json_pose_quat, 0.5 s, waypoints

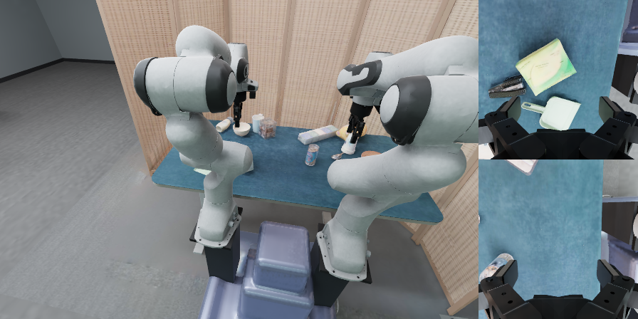R 323 -245 295, -4 1 -100, -100 0 4, 85. L 327 253 298, -2 -1 -100, -99 -16 2, 85. Camera -571 23 809, 76 19 -62, 24 -97 0
{"right": {"position": [0.323, -0.245, 0.295], "rotation": [0.011, 0.709, -0.705, -0.016], "gripper": 0.085}, "left": {"position": [0.327, 0.253, 0.298], "rotation": [0.013, 0.761, -0.649, -0.004], "gripper": 0.085}}

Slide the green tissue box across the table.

{"left": {"position": [0.329, 0.255, 0.247], "rotation": [0.065, 0.939, -0.329, -0.069]}}
